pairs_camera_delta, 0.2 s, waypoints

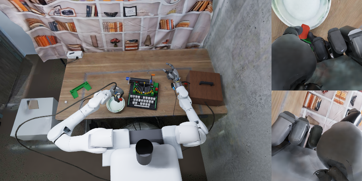R 248 -193 1420, -90 -41 14, -36 54 -76, 95, tips -60 -111 232, -64 -227 231, -14 -138 140, 5 -143 133, 20 -150 124. L -133 71 1341, -13 56 82, 21 -79 58, 16, tips -62 155 218, -62 180 219, -32 150 130, -9 154 129, 2 168 111. Camera 1332, -1 -47 -88

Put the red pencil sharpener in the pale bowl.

L: position x=-28 y=+26 z=+16 rotation rx=-1.5 ry=+0.2 rz=-1.8 grip=-9 thumb thumb_x=+0 thumb_y=+0 thumb_z=+0
